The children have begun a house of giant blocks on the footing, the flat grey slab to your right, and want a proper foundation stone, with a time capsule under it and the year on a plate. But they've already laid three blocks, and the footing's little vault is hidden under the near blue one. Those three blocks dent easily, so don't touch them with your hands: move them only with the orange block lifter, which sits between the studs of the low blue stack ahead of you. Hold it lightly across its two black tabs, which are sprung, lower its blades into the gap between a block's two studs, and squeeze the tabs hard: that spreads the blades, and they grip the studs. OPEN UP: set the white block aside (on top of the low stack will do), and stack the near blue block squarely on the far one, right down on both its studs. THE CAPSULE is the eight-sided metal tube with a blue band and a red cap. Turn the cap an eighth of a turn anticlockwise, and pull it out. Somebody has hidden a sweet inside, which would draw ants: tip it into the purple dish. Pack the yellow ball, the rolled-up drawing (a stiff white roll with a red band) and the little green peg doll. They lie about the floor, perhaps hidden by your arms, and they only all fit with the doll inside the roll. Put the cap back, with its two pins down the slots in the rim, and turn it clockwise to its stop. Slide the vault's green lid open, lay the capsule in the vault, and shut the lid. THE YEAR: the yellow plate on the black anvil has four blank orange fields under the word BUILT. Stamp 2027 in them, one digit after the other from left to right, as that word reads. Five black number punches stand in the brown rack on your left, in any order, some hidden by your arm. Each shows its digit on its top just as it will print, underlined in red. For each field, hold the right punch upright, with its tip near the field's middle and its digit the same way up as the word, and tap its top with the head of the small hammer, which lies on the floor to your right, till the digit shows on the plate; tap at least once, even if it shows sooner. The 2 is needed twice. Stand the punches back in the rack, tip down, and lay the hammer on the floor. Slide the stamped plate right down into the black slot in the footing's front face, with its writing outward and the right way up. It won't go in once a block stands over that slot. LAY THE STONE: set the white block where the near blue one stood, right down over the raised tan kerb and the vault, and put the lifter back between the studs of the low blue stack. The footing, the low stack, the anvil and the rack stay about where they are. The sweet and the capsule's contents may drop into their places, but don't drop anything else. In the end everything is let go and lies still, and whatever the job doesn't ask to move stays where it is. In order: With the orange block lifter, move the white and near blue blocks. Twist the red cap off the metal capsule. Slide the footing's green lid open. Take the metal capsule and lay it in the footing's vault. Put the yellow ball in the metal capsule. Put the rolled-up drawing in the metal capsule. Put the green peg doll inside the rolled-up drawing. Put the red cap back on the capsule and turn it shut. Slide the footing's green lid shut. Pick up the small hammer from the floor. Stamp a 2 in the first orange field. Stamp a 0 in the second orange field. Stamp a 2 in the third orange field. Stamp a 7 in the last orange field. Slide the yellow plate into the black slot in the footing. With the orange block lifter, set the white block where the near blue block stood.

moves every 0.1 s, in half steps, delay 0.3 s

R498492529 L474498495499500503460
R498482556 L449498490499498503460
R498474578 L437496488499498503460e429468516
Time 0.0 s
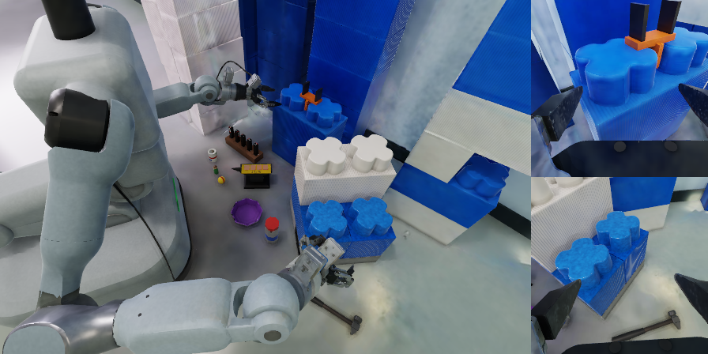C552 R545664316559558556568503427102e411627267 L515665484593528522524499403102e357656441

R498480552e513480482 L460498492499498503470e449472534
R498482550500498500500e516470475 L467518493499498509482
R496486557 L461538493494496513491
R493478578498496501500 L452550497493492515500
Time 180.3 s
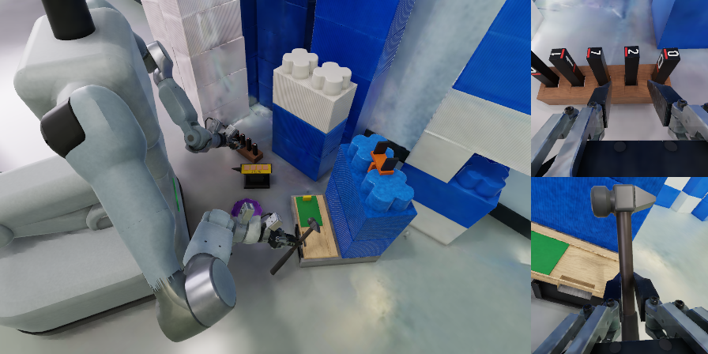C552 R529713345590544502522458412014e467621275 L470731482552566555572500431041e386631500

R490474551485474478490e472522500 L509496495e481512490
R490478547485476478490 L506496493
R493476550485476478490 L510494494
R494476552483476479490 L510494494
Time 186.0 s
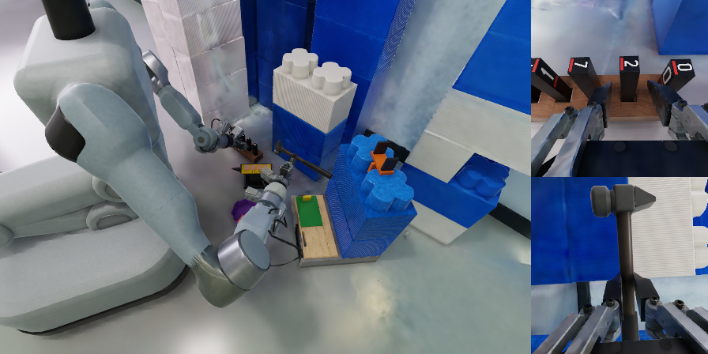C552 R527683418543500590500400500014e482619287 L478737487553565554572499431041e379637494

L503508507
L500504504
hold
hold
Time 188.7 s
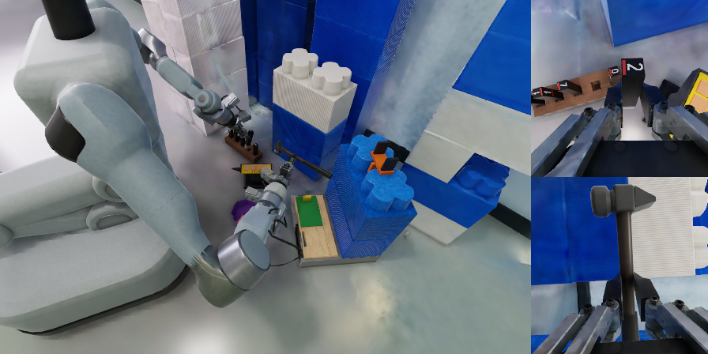C552 R527683418543500590500400500014e482619287 L483709468546585525549500413018e381624505

L527486458502520489490
L529492448503528486490
L527502442504528481490
L527506453506524476490
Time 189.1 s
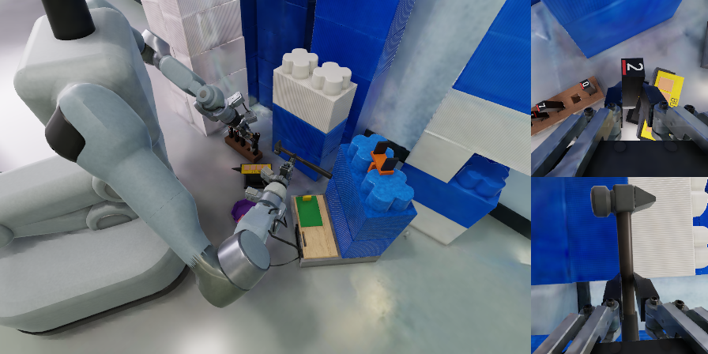C552 R527683418543500590500400500014e482619287 L490703457553584516531499405018e384625505

L508512471503514486490
L503516475502512489490
L514510475502514482490
L508516476502512484490
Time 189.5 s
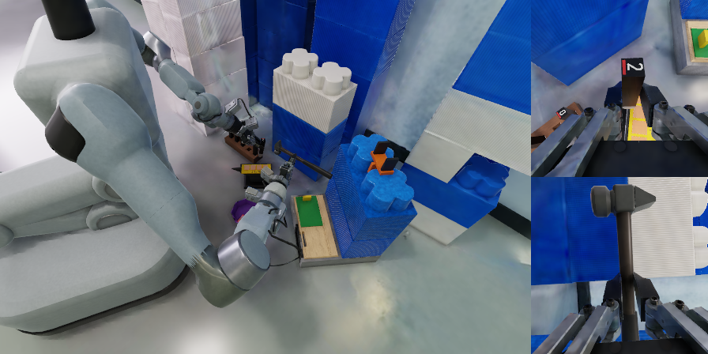C552 R527683418543500590500400500014e482619287 L496702447566575508513499401018e385626504

L501512487503506490490
L501514491
L502514495501502497490
L502516495501504497490
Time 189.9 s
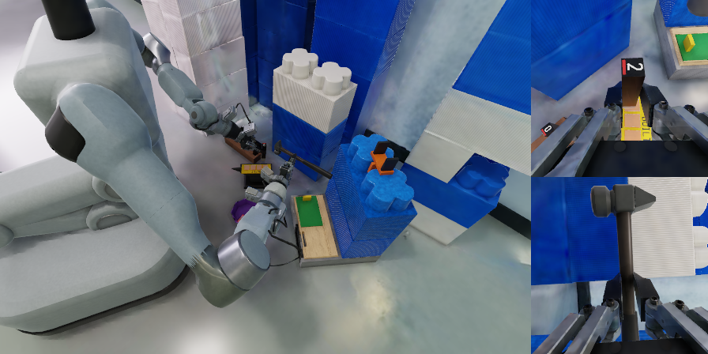C552 R527683418543500590500400500014e482619287 L499704442574567503505500400018e384626504

L499516496
L500516496501502497490e490510491
L502514495500502496490e490512491
L499512498
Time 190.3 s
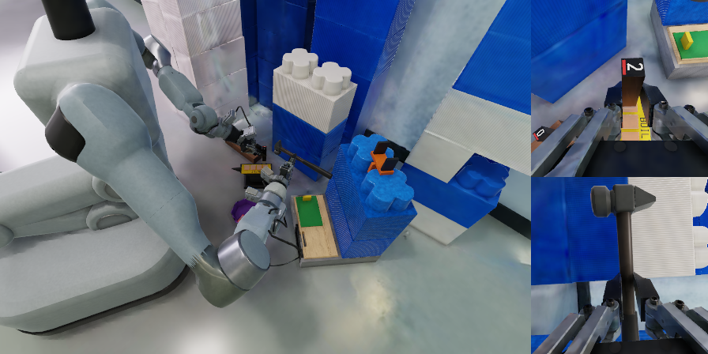C552 R527683418543500590500400500014e482619287 L499707441575566502502500400018e384628503

L501504502
hold
hold
hold
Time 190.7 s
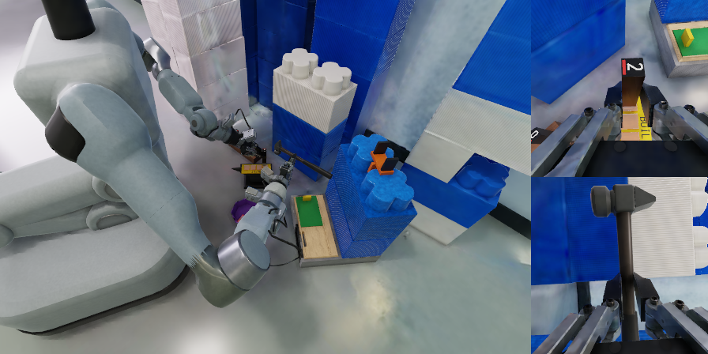C552 R527683418543500590500400500014e482619287 L499709441576565501502500400018e383629501

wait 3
R477504519 L504506500
R455508539500502500490 L509514501497500499490
R454508537 L508514503
R452510538 L502512506
R455512539500504500490 L501510502
R454508537 L500508500
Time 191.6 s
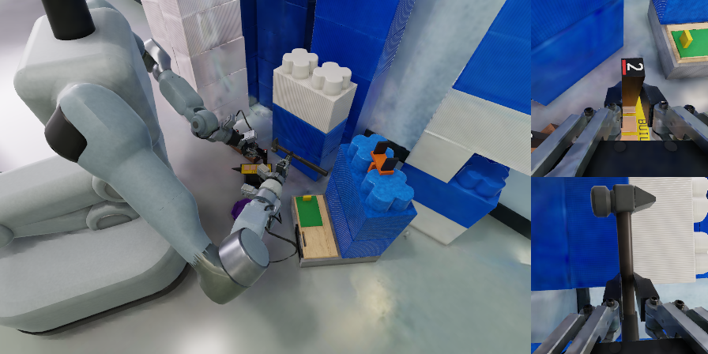C552 R523684423543500590500400500014e482621289 L500711440577564500501499400018e384630501

R472506517 L498506501
R497504499 L498504501
R501534497 L498504501
R501564497 L498504501
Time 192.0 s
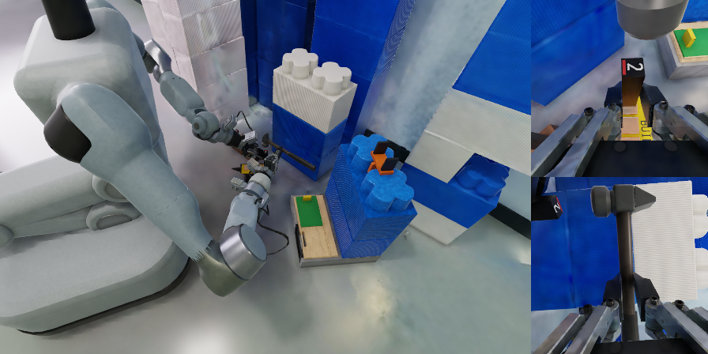C552 R515685430544499590500400499014e481626294 L501712441577564501502499400018e384630501

R499582496e473544525 L498504501
R500560496e478532515 L498504501
R502498495 L498502501
R502458495
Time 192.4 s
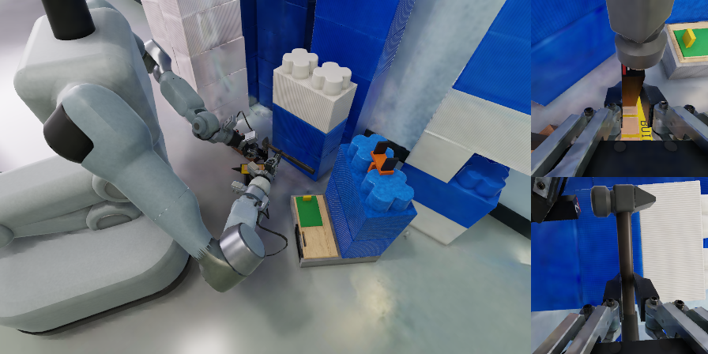C552 R514692430544499590500400499014e480629296 L501712441577564501502499400018e384631500

R500430496
R497442503
R497502503
R498556501
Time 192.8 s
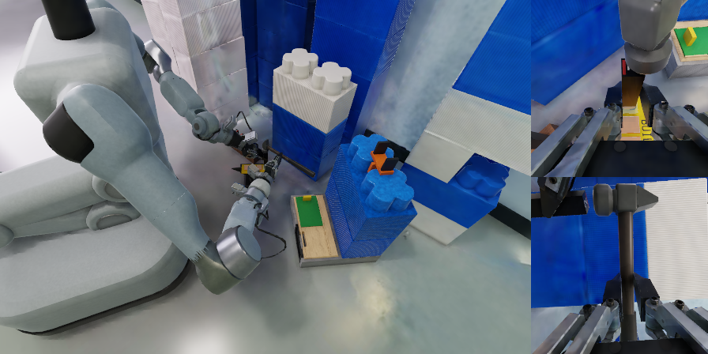C552 R515691429545500589500400500014e478630295 L501713441577564501502499400018e384631500

R499578496e475540524
R500560496e478532515
R504510494
R505480496
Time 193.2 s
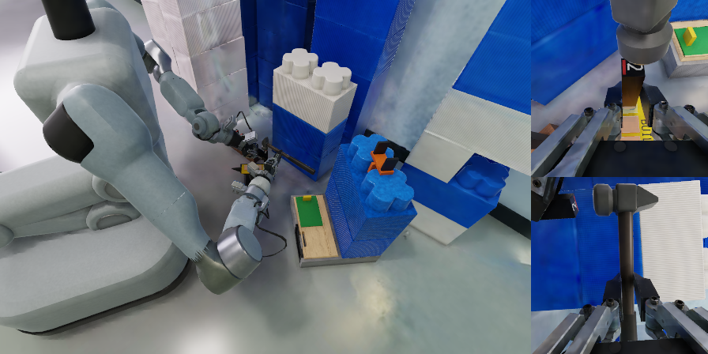C552 R514692430544499590500400499014e478630295 L501712441577564501501499400018e384631500

R502470495
R500466500
R499474503
R500478500
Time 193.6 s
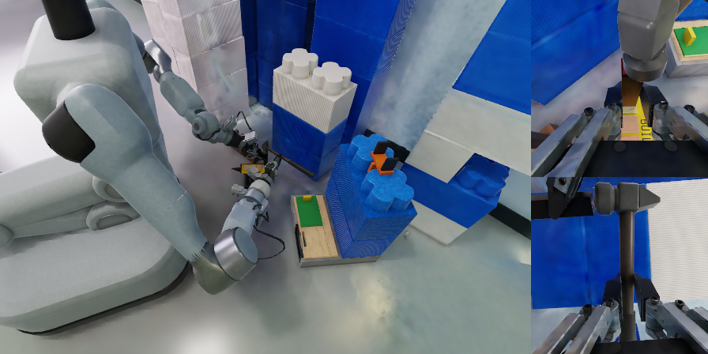C552 R515694429545500589500400500014e477632295 L501712440577564501501499400018e384631500

R500482500
R500482500
R500484500
R502484499
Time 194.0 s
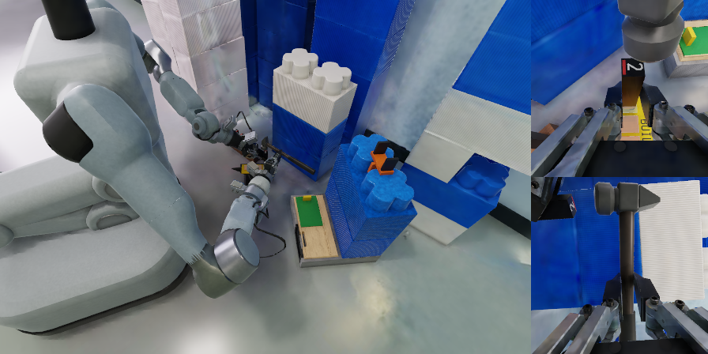C552 R514689429545500590500400500014e477630293 L501712441577564501501499400018e384631500

R502488499
R503494501
hold
hold
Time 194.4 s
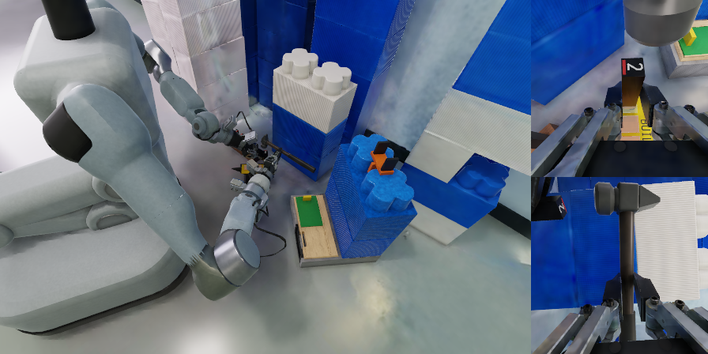C552 R514686429544500590500400499014e478628292 L501712441577564501501499400018e384630501

hold
R515494477 L496478506500498500490
R530490456 L493454509500494500490
R541488444 L480454527498484501490
R536486448 L467468543497474499490
R523490465 L469488536500480500490
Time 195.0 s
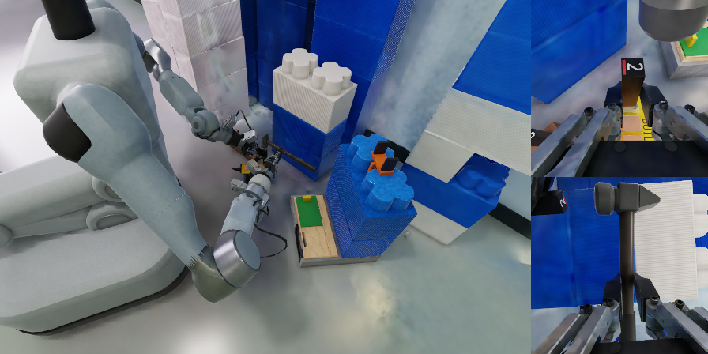C552 R516685427544500590500400500014e478627290 L500710442577564502503500400018e383630501

R510494486 L466498530498480501490
L462500547498472501490
L469504536499480503490
L470510533500480500490e473512487
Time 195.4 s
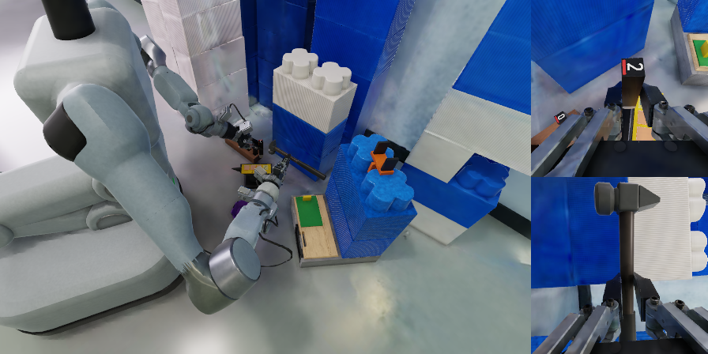C552 R522683418545500589500400500014e478622285 L495704450576564514518499402018e379628502

L465516548500472500490e469516482
L468522534499480503490
L472526534498480501490
L466532545500474500490
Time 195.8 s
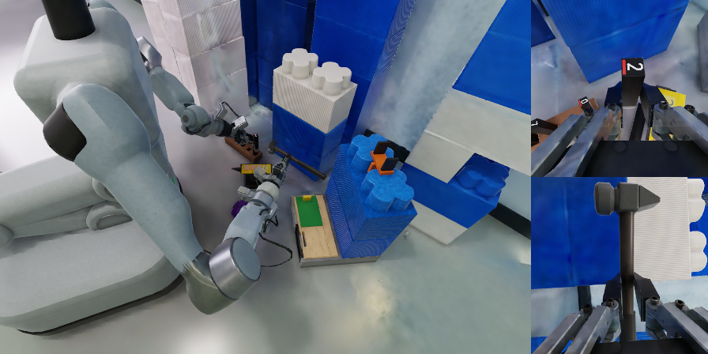C552 R522683418545500590500400500014e478622285 L489704459573563527535499406018e374629501

L467532536501478502490
L470536533501480502490
L468542540500478500490
L468544540501480502490
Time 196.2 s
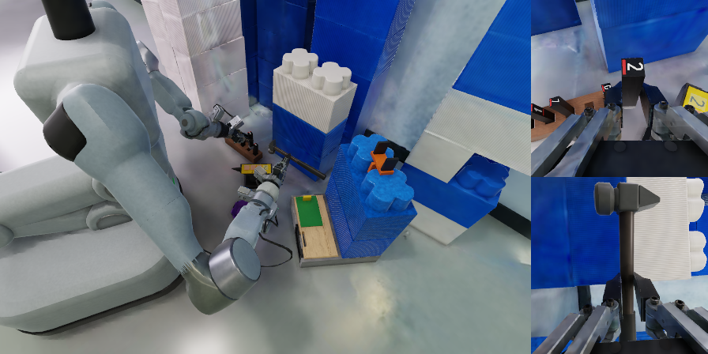C552 R522683418545500590500400500014e478622285 L483709467567564538550499414018e371631498

L471546537501480502490
L476546533500482500490e485524472
L477544530501484502490e483522472
L480536525501486502490
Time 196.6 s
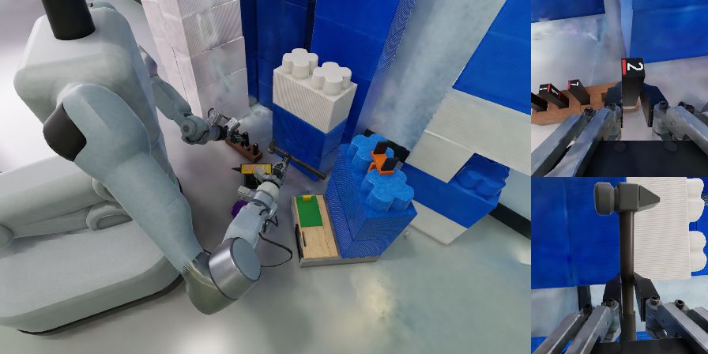C552 R522683418545500589500400500014e478622285 L477716475561564548563499422018e369634495

L489522515500492500490
L496518512
L505516513
L506516515500498500490
